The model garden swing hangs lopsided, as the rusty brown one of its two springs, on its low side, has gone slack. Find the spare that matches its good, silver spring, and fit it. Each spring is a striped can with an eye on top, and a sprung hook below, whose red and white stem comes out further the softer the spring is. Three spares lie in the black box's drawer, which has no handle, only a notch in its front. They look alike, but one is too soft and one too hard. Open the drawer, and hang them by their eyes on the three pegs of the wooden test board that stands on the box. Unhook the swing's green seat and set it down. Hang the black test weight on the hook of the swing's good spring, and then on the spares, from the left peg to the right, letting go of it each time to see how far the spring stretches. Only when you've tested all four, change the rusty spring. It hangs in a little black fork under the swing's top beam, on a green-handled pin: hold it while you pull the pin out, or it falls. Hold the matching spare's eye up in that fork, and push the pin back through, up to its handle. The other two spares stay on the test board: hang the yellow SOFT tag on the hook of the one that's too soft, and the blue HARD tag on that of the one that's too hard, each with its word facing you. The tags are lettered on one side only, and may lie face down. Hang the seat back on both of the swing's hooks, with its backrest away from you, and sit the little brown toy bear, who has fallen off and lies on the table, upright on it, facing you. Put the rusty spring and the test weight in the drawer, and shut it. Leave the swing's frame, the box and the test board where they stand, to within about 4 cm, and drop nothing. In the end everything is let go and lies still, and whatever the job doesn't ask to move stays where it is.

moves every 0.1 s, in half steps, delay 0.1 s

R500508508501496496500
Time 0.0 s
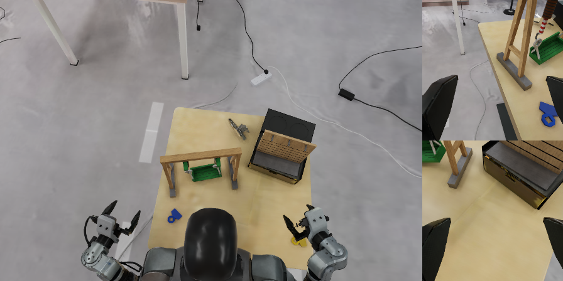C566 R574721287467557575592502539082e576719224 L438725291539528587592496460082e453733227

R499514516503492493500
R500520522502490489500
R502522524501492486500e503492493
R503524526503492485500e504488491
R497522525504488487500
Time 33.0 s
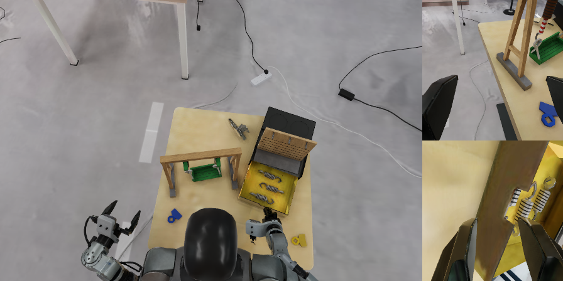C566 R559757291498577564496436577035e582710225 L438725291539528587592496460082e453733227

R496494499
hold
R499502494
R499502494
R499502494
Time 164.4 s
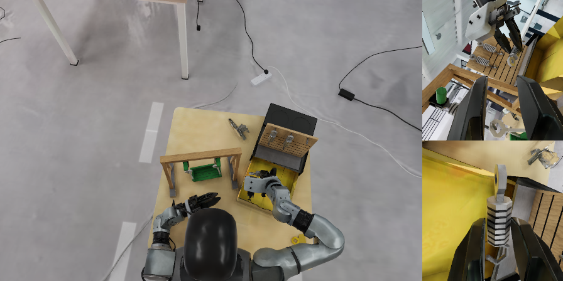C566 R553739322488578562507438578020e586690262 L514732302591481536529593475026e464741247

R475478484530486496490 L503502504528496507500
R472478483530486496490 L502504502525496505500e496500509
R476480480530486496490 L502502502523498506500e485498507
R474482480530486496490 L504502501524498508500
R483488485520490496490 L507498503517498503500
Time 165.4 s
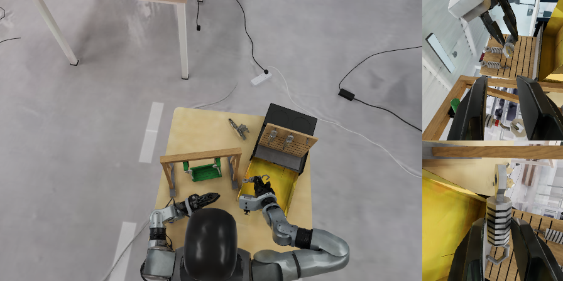C566 R545736315478556580492417556020e588692254 L514733302592479534521598503026e462741250

R495450505532500496490 L502492502506500497500
R498438513542494486490 L502496502
R480466490531488492490
R474478480529488494490
R479478486524490496490 Le488496500
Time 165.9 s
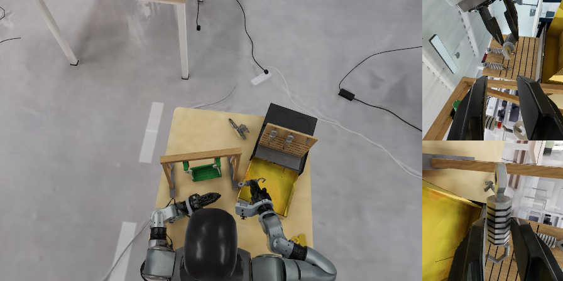C566 R543733313477544587488410542020e586711243 L514732302592477533522597505026e462741250

R475484486524490496490 Le486496501
R473490485522490498490 L500494500
R472494483524488498490 L500492500
R475496484520490498490 L500494500
R475498486518490497490 L500494500
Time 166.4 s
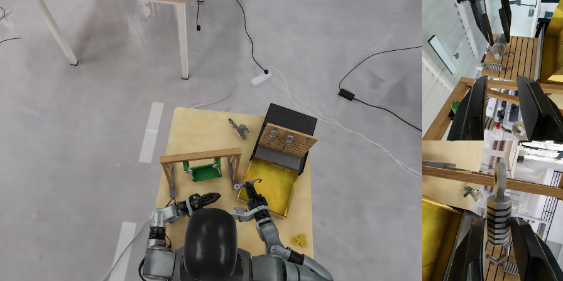C566 R539730311472529592481405524020e584714238 L515733302592478533521598505026e461741250

R475500488516490497490 L500494500
R477504488514490497490e486516480 L500494500
R478504490514492499490e486518480 L500494500
R480500492514492499490 L500494500
R482498491512494500490 L500494500
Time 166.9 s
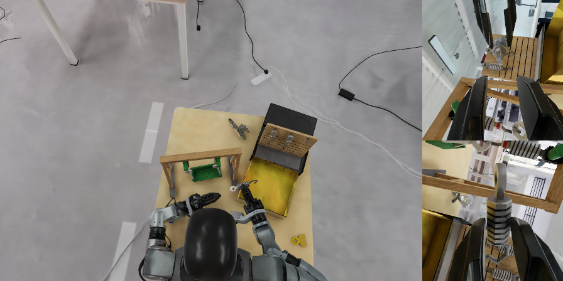C566 R535731311468519593477403511020e581717235 L515733302592478533522597505026e461741250

R482500489508494500490
R484500491508494500490
R484502491506494501490
R484502491506494501490
R482502491507494503490
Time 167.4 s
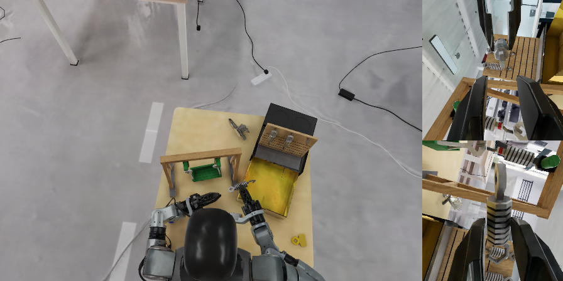C566 R534731311466513593474403503020e580718235 L515732302592477533522597505026e461741250

R484502491508494500490
R482502491508494500490
R484500491506496501490
R484500491507496503490
R484500491507494503490
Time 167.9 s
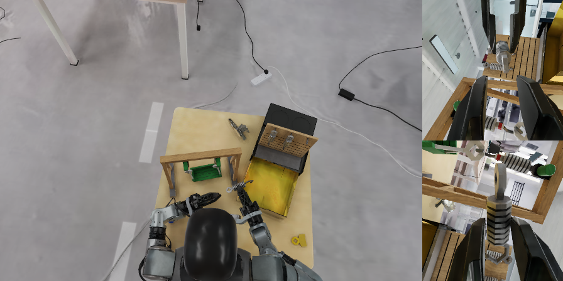C566 R532732311464507593472404497020e579720235 L515732302592477533523597505026e461741250

R484502491506494501490
R484502491504496501490
R488500492
R490498492
R492498491
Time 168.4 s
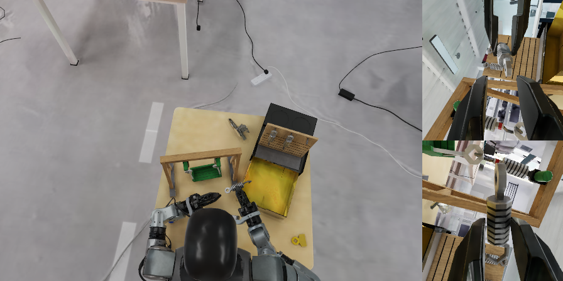C566 R531732310462504593470405493020e578721235 L515732302592477533523597505026e461741250

R492498491
R493498493499496504490
R493498493
R493498493499498504490
R493500493497500507490
R493498493499498506490
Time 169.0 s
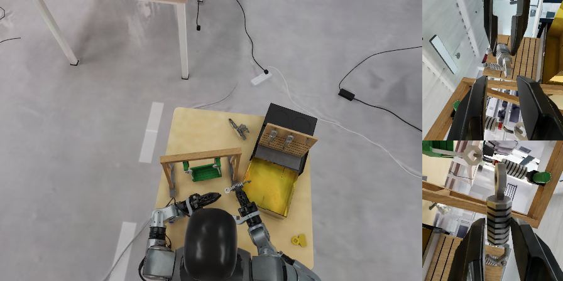C566 R530732310462504592470405492020e579720235 L515732302592477533523597505026e461741250

R495498493
R495498493
R495500493
R493500493
R495500493
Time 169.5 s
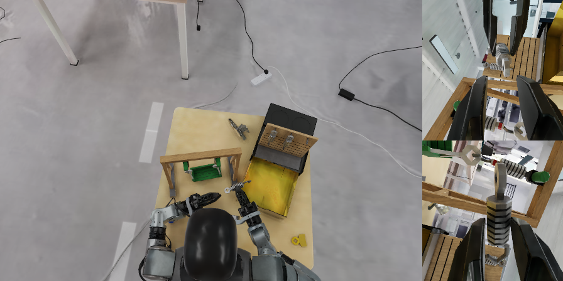C566 R530732310461503592471405491020e579721235 L515732302592477533523597505026e461741250

R493500493
R493500493
R495500493
R493500493
R493500493
R493500493e497502496
R493500493e497502496
R493498493497500505490e497502496
R495498493e497502496
R493498493
R492496491499498506490
R492496491499498506490
R492496491
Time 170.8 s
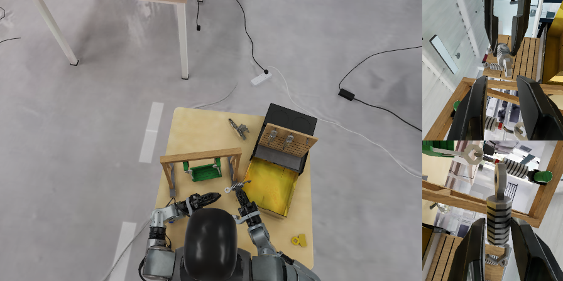C566 R531732311462504592470405492020e578721235 L515732302592477533523597505026e461741250

R492498491
R492498491
R492498491
R492498491
R492498491
R495496493
R497498496
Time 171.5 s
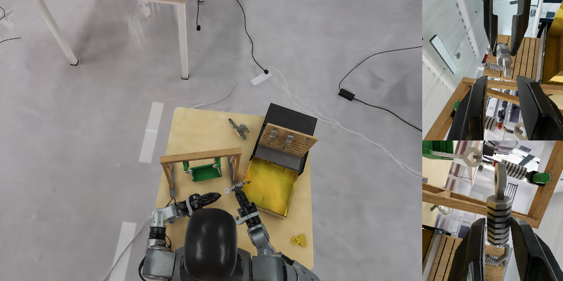C566 R530732310462504592472404492020e578721235 L515732302592477533523597505026e461741250

hold
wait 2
L504500501
L509500504
L513500506
L514504508
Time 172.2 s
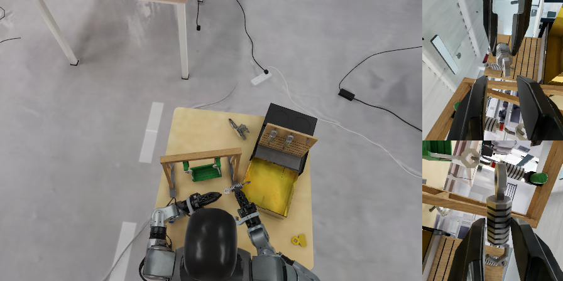C566 R530732310461503592473404492020e578721235 L515731303591476533523597506026e461741251

L514506508498498500500
L514508508
L511508504
L511508504
L511506504
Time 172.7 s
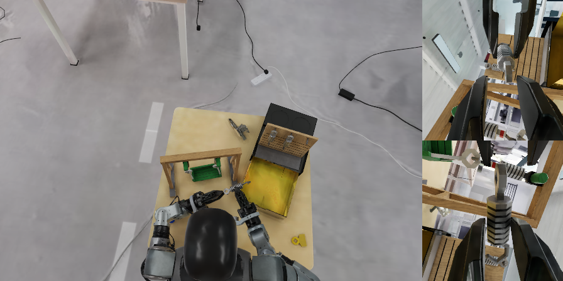C566 R530732310461503592473404492020e578721234 L518731304591475534524597506026e463741252

L511506506
L511506504
L511508504
L511506504
L511506504
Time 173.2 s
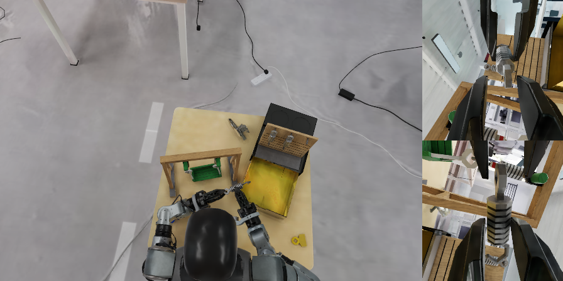C566 R530732310461503592473404492020e578721234 L520730305591475534524597506026e465741253

L511506504
L511506504
L509506502
L509506502
L506506501498500500475
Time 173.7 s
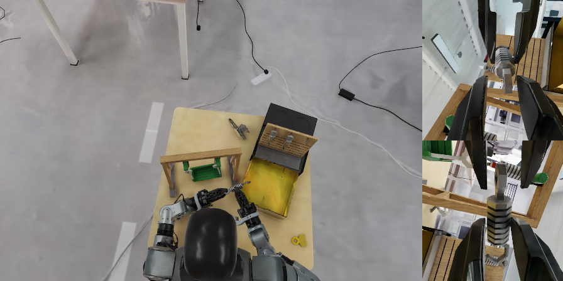C566 R530732310461503592473404492020e578721234 L522730306591475534524597506026e466741253

L504506501498500500475
L502506500498502502488
L502506500
L502506500
L500504500
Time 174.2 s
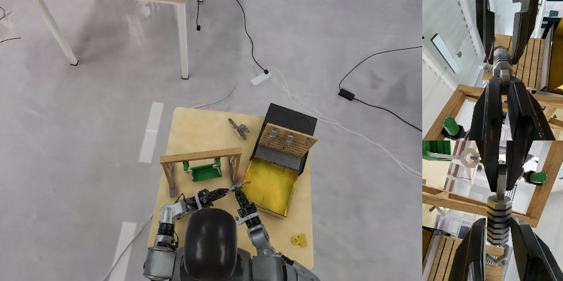C566 R530732310461503592473404492020e578721234 L522730306591475534524597506006e466741254

L500504500
hold
L502504500
hold
hold
L500504500
L500504500
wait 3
R500498500500500498525
R498498500500500498525
R500498500500500500520
R502496500
R502496500
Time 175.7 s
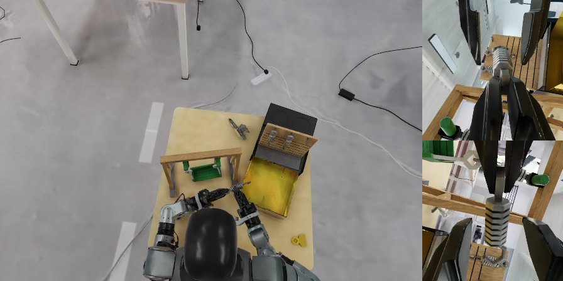C566 R529732309461504592472404493044e578721235 L523731306591477534523597505006e466741254

R502498502
hold
R503498504498494500500 L500500500480506492496
R501498506496490501500 L500500500459512485496
R501496508494484501500 L500498500437518477496
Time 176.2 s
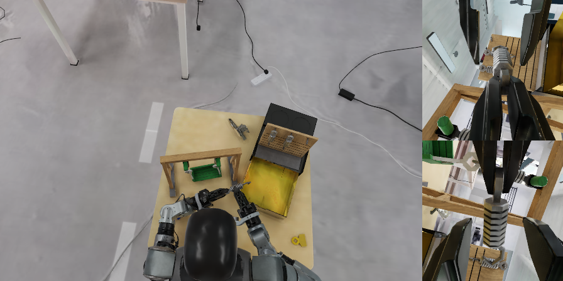C566 R529732309458505591472404492044e579719235 L523732306592477533525597498006e466741254

R502494510493482503500 L500494498425520471496
R504496509493482503500 L500492498423522470496
R504494509493484505500 L498496500410526464496
R504496509493486503500 L498498500395530461496
R506498509494492501500 L500498500384532459496
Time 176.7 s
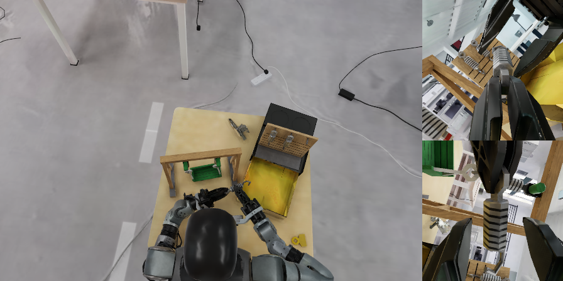C566 R529732310446509583474404493044e584713239 L522732307592478532538571441006e465741253

R505498507 L503492495384536457496
R505496505 L505494495404532463496
R505496505 L505496493423526472496
R507496507502502500460 L503496493459514485496
R507496507502502500460 L503496493482508493496
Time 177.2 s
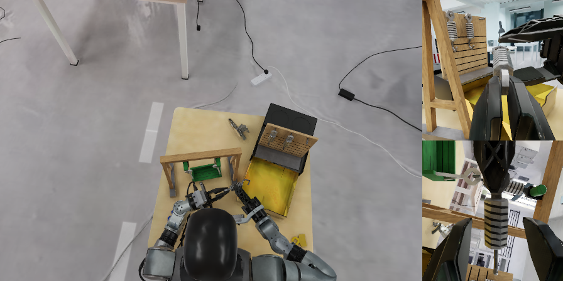C566 R529732311443510581475403495037e585711240 L522732308592476530532501405006e462741249

R507496507502502500471 L501496496
R505496507502502500481
R505494507502504500481 L501498496
R505494505502504500481 L501498496
R505494505 L501498496
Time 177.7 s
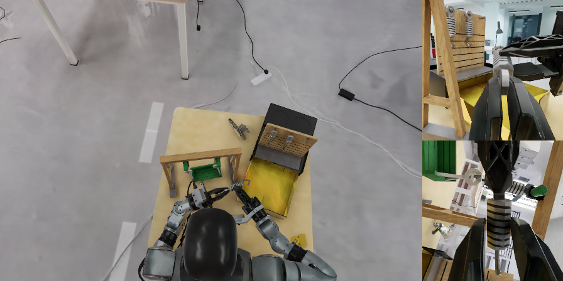C566 R529732311443511581475403495020e585711241 L522732308592476530530496405006e462741249

R505494505 L501498496
R505494505 L501498496
R505494505 L501498496
R505494505 L501498496
R505496505 L501498496
R505496505
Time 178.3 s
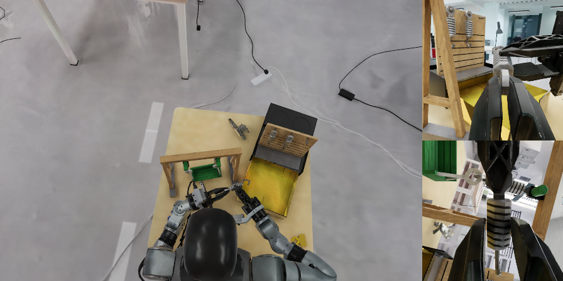C566 R529732311443511581475403495020e585711241 L522732308592476530530496405006e462741249

R505496505 L501500496
R505496505
R505496505
R505496505
R505496505
R505496503
R505498503
R505498503
R505498503
R505498503
R505498503 L500500498500500500522
R505498503 L500500498500500500522
L500502502498498500514
R491508494496494501490 L500502508
R491508494496494501490 L500502508
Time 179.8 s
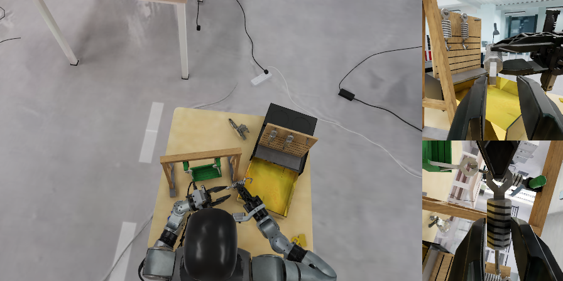C566 R530731312445509583475403494020e585711241 L522731306593475528528497404026e462741249

R495506495 L498502509
R495506495 L498502509
R497506496 L491504508
R497506496 L485506505
R497504496 L480506504
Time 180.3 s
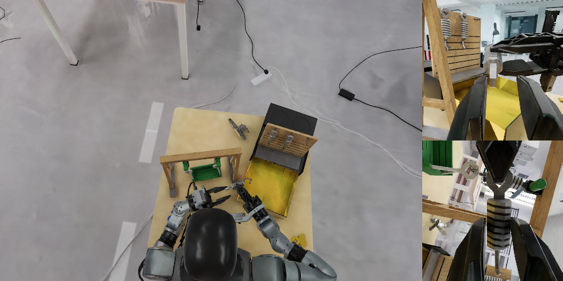C566 R530731312444509582475403494020e585711241 L522732306593475528528497404026e462741248

L480506504
L480504504
L481502506
L483502505
L485502505
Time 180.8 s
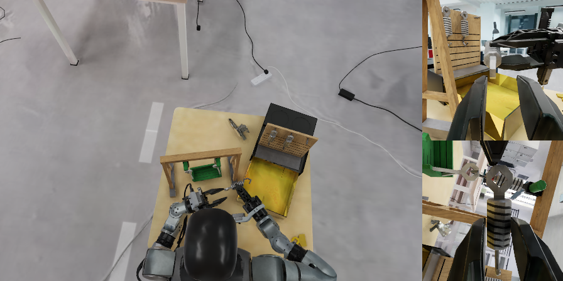C566 R530731312444510582475403494020e585711241 L519733305593476527527498404026e460741247

R497502496 L483502509498494498500
R497502496 L483502509500494500500
R497502496 L483504509498494500500
R497502496 L483506509496494501500
R498502498 L483506509496492499500
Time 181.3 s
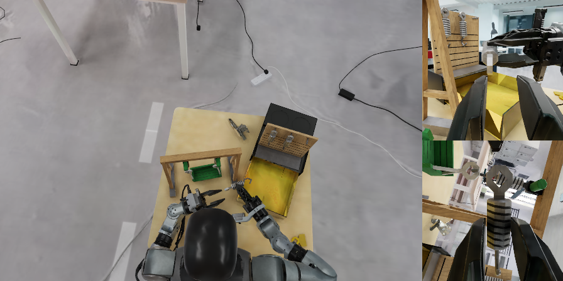C566 R530731312444510582475403494020e585710241 L517733303593475526527499404026e459740246

R498502498 L483504509498492498500
R498502498 L481504510498492498500
L482506512496494501500
L482508512496494501500
L486506513496494499500
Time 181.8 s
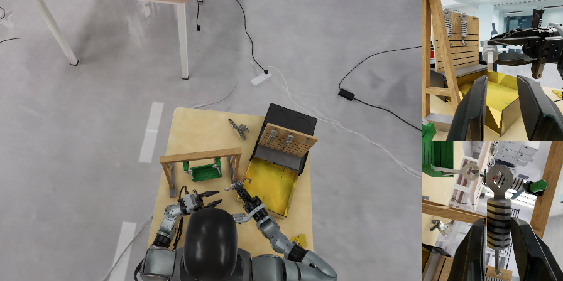C566 R530731312444510582475403494020e585710241 L515733303593475526527499404026e458740245

L490504512496492499500
L492504514496492501500
L492504514496492501500
L492502514496494501500
L494502513498494500500
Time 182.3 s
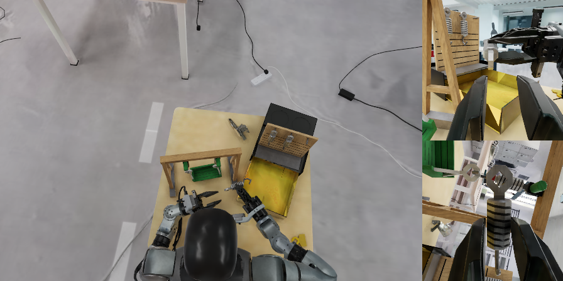C566 R530732311443510582475403495020e585710241 L514734302593475526527498404026e458740244

L494502513498494500500
L494500513498492498500
L494502513496492499500
L494502513496492501500
L494502513496494501500
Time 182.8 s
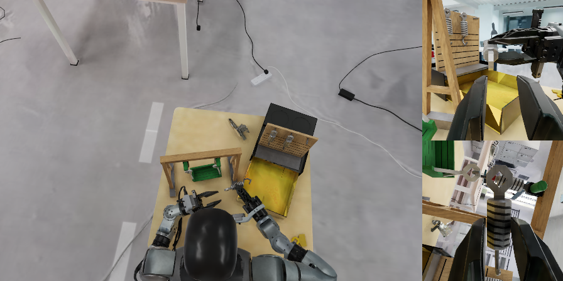C566 R530732311443510582475403495020e585711241 L514734302593475526527499404026e458740244

L494502513496494501500
L494504513496494501500
L494502513496494501500
R500500502500502502490e498504500 L494502513496494501500
R506502511497504507490e496510499 L494502513498494500500
R514504522493510516490e492516500 L494502513498494500500
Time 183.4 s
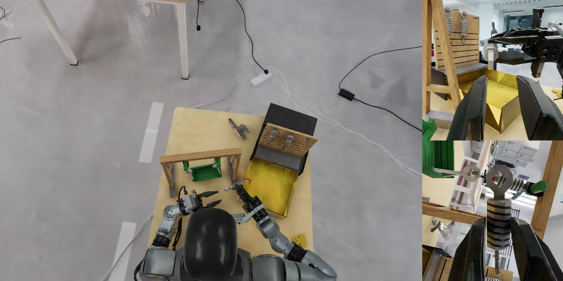C566 R529732312444510582476403495020e585711241 L514734302593475526527498404026e458740244

R525502536489514527490e489522498 L492502514498492498500
R535498544487518537490e486528499 L492502514496492501500
R546492550487520547490e482530499 L494502513496492501500
R557484554488522557490e480532500 L494504513496494501500
R568476556492526567490e476536501 L494504511496494501500
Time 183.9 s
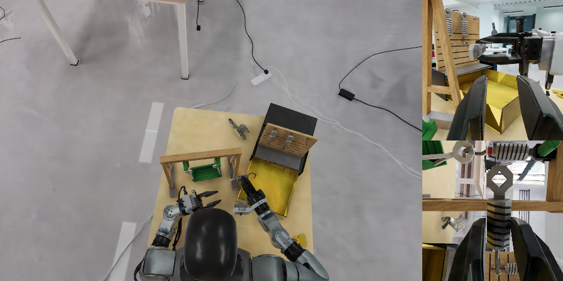C566 R535732320453504588502400505020e582717240 L514734303593475526527498404026e458740244

R577468555498528574490e472536501 L494504513496494501500
R590464548500530577490e472534501 L494504513496494501500
R599462538505530579490e472530501 L494504513496494501500
R605462529511530577490e474526501 L494504513496494501500
R601466518513530571490e476522502 L494504513496494501500
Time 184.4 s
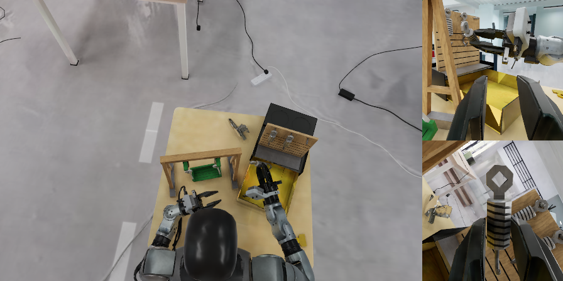C566 R552726330477485596557418500020e575725240 L514734303593475526527498404026e458740244

R593472509513526561490e478518502 L494504513496494501500
R576478502513520546490e484514501 L494502511498494498500
R553484500509514529490e490508502 L495502507
R526488499507506513490e496504501 L497500505
R510492500505502505490
